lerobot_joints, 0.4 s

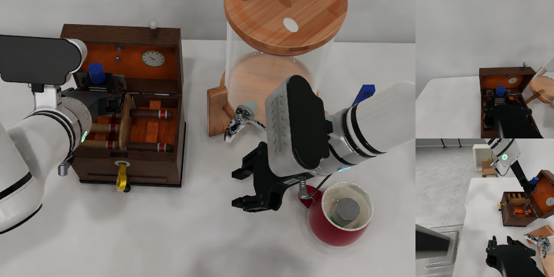R joints 39 91 -109 -86 81 76 -49, 333 -51 156, 3 54 -84, 100 -6 0, 35. L joints -40 -92 127 105 -17 -73 -62, 479 152 180, 69 -7 -72, -11 -99 0, 36. Camera 111 6 768, 44 -2 -90, -4 -100 0
{"right_j1.pos": 39.0, "right_j2.pos": 91.0, "right_j3.pos": -109.4, "right_j4.pos": -85.8, "right_j5.pos": 81.1, "right_j6.pos": 76.1, "right_j7.pos": -49.4, "right_grip.pos": 57, "left_j1.pos": -40.1, "left_j2.pos": -92.4, "left_j3.pos": 127.2, "left_j4.pos": 104.5, "left_j5.pos": -17.0, "left_j6.pos": -72.8, "left_j7.pos": -62.2, "left_grip.pos": 58}

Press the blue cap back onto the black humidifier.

{"right_j1.pos": 39.0, "right_j2.pos": 91.0, "right_j3.pos": -109.4, "right_j4.pos": -85.8, "right_j5.pos": 81.1, "right_j6.pos": 76.1, "right_j7.pos": -49.4, "right_grip.pos": 57, "left_j1.pos": -42.4, "left_j2.pos": -93.4, "left_j3.pos": 124.4, "left_j4.pos": 96.3, "left_j5.pos": -19.7, "left_j6.pos": -69.1, "left_j7.pos": -59.0, "left_grip.pos": 25}
